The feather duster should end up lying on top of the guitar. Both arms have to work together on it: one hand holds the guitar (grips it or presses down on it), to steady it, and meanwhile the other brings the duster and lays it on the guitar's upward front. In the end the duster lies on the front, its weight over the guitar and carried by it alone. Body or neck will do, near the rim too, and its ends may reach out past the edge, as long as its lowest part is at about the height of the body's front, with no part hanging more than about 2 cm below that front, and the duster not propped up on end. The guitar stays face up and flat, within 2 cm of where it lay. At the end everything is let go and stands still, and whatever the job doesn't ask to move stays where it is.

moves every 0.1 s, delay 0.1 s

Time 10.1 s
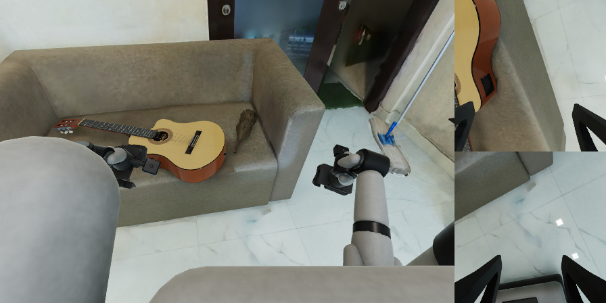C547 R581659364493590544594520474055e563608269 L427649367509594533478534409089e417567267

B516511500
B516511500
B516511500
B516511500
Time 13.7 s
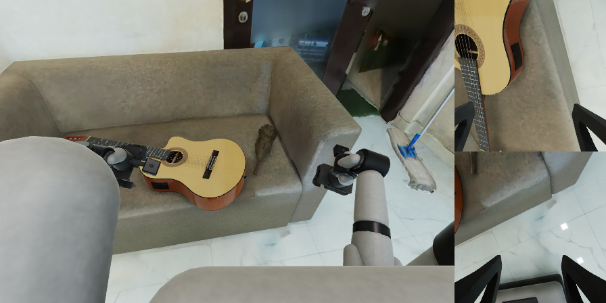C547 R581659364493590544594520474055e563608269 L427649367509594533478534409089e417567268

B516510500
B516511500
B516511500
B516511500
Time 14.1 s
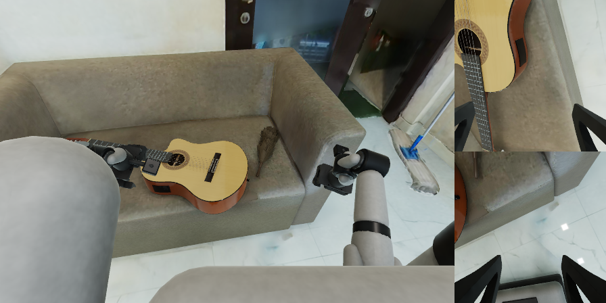C547 R581659364493590544594520474055e563608269 L427649367509594533478534409089e417567268

B516510500
B516510500
B516510500
B517511500
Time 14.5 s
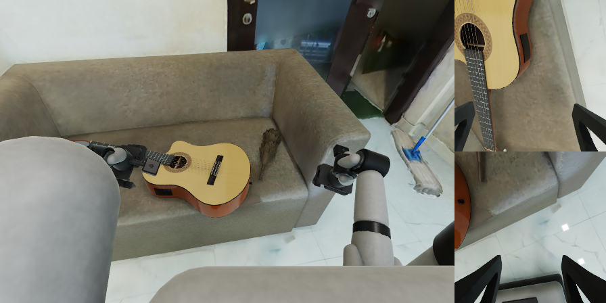C547 R581659364493590544594520474055e563608269 L427649367509594533478534409089e417567268

B517511500
B517511500
B517511500
B516510500
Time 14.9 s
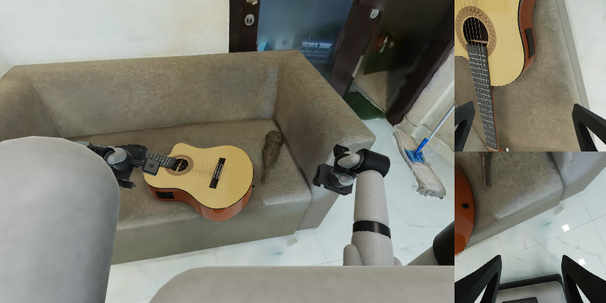C547 R581659364493590544594520474055e563608269 L427649367509594533478534409089e417567268

B516510500
B516510500
B516510500
B516511500
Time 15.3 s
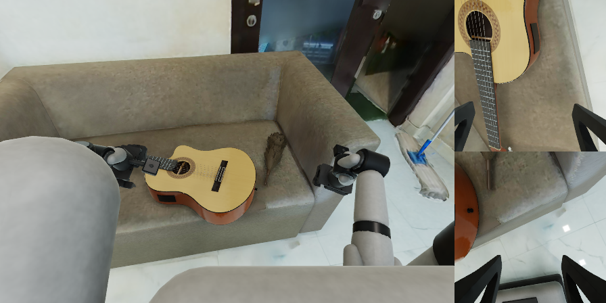C547 R581659364493590544594520474055e563608269 L427649367509594533478534409089e417567268

B516511500
B516511500
B517511500
B517510500
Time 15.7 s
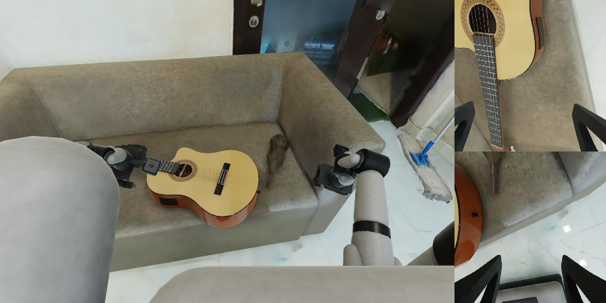C547 R581659364493590544594520474055e563608269 L427649367509594533478534409089e417567268

B517510500
B516510500
B516511500
B516511500
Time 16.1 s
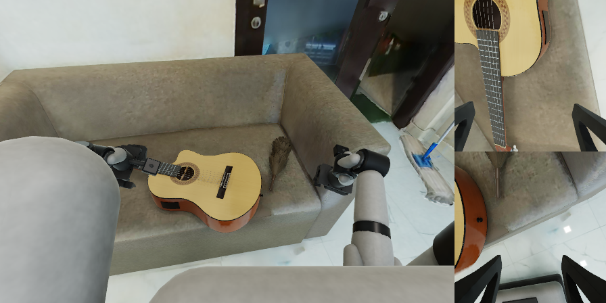C547 R581659364493590544594520474055e563608269 L427649367509594533478534409089e417567268

B516511500
B516511500
B516510500
B516510500
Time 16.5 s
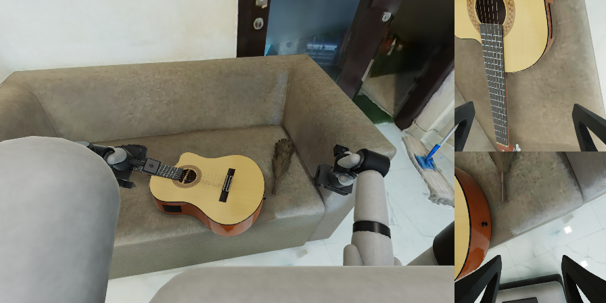C547 R581659364493590544594520474055e563608269 L427649367509594533478534409089e417567268

B517510500
B517510500
B517511500
B516511500
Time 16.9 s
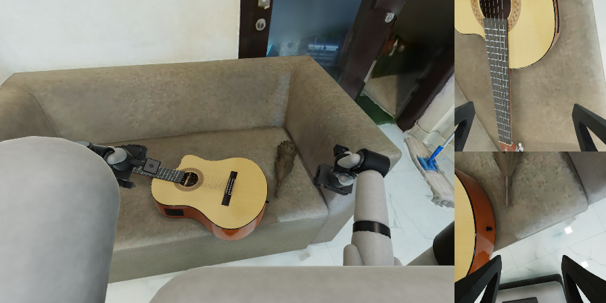C547 R581659364493590544594520474055e563608269 L427649367509594533478534409089e417567267

B516511500
B516511500
B516510500
B517510500
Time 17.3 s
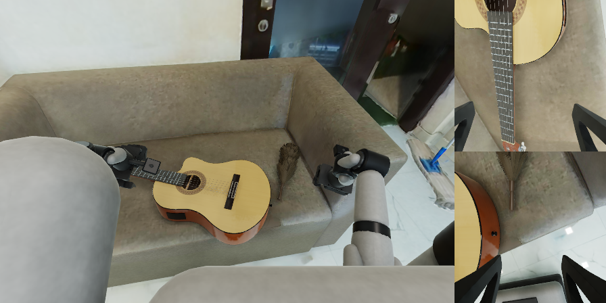C547 R581659364493590544594520474055e563608269 L427649367509594533478534409089e417567268

B517510500
B516511500
B516511500
B516511500
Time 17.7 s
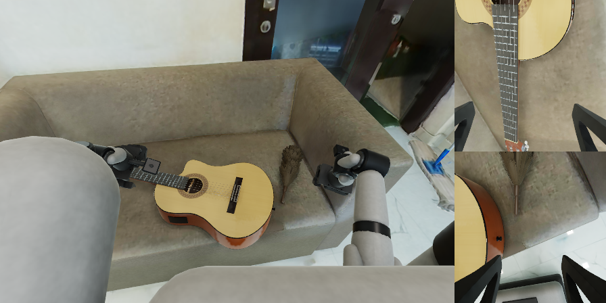C547 R581659364493590544594520474055e563608269 L427649367509594533478534409089e417567268

B516511500
B517510500
B517510500
B517510500
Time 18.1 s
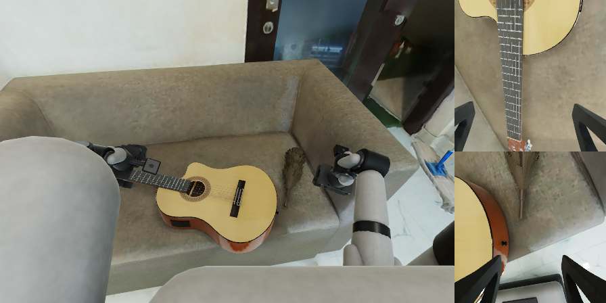C547 R581659364493590544594520474055e563608269 L427649367509594533478534409089e417567268

B516511500
B516511500
B516511500
B516511500
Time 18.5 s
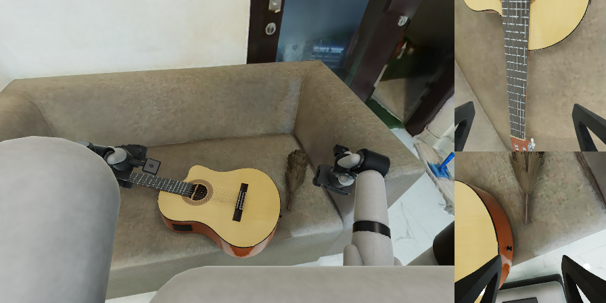C547 R581659364493590544594520474055e563608269 L427649367509594533478534409089e417567268

B516510500
B516510500
B516510500
B517510500
